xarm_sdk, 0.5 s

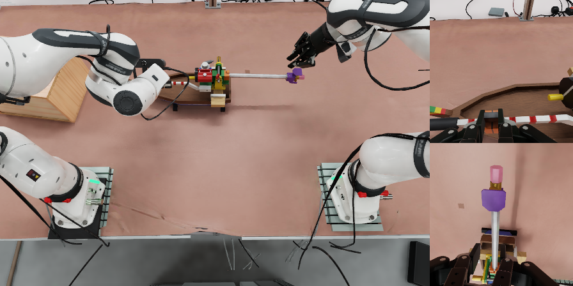R 401 -282 253, 3 53 -85, -100 3 -2, 30. L 367 214 202, 71 -4 -70, -5 -100 1, 21. Camera -225 8 1027, 37 -1 -93, -2 -100 0
right.set_servo_cartesian([401.1, -282.4, 253.5, -178.7, 31.7, -91.0])
right.set_gripper_position(291)
left.set_servo_cartesian([366.7, 213.6, 202.1, 179.4, -45.3, -2.2])
left.set_gripper_position(197)

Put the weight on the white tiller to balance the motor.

right.set_servo_cartesian([400.2, -280.8, 253.6, -178.6, 31.8, -90.8])
right.set_gripper_position(295)
left.set_servo_cartesian([366.6, 214.2, 202.4, 179.3, -45.2, -2.0])
left.set_gripper_position(425)
